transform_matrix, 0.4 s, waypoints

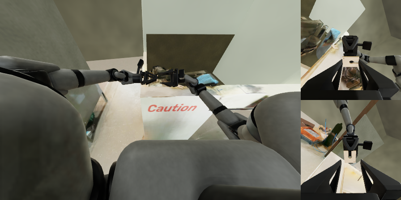R 514 -15 106, -1 100 0, 71 1 70, 52. L 512 23 107, 1 -100 0, -70 -1 71, 43. Base. Camera 63 59 388, 69 -1 -73, 0 -100 1
right matrix: -0.704 0.710 -0.013 0.514 -0.010 0.009 1.000 -0.015 0.710 0.704 0.001 0.106; gripper: 0.052
left matrix: 0.710 -0.704 0.012 0.512 0.007 -0.010 -1.000 0.023 0.704 0.710 -0.002 0.107; gripper: 0.043
base: 0.000 0.000 0.000

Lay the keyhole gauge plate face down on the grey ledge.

right matrix: -0.703 0.712 -0.008 0.509 -0.008 0.003 1.000 -0.005 0.712 0.703 0.004 0.107; gripper: 0.053
left matrix: 0.714 -0.700 0.014 0.512 0.002 -0.018 -1.000 0.023 0.700 0.714 -0.012 0.107; gripper: 0.035
